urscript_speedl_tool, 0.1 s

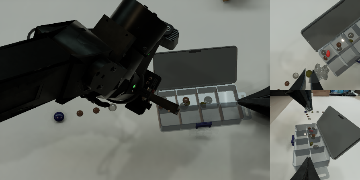R 180 665 351, -97 22 7, 8 0 100, 0. L 7 631 354, 24 90 37, 85 -1 -53, 10. Camera 695, 0 87 49, 100 0 0

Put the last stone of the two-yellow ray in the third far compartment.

speedl(in_tool([0.000, 0.000, 0.000, -0.03, -0.01, -0.06]), a=5) # right
rq_move(255) # right
speedl(in_tool([0.103, 0.198, 0.098, -0.04, 0.01, 0.09]), a=5) # left
rq_move(239) # left
